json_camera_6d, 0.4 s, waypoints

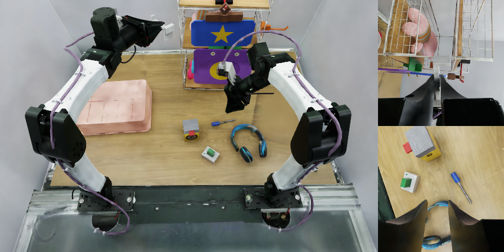R 144 -72 820, -66 33 67, 30 -70 64, 31. L -99 -333 740, 55 -66 50, 5 -58 -82, 7. Camera 861, -2 -49 -87
{"right": {"position": [0.144, -0.072, 0.820], "rotation": [-0.685, -0.628, -0.369, 0.300, -0.705, 0.643], "gripper": 0.031}, "left": {"position": [-0.099, -0.333, 0.740], "rotation": [-0.832, -0.477, 0.285, 0.051, -0.576, -0.815], "gripper": 0.007}}

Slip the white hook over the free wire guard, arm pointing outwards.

{"right": {"position": [0.203, -0.048, 0.856], "rotation": [-0.764, -0.625, -0.161, 0.448, -0.693, 0.565], "gripper": 0.030}, "left": {"position": [-0.124, -0.389, 0.761], "rotation": [-0.963, -0.221, 0.152, 0.006, -0.584, -0.811], "gripper": 0.000}}
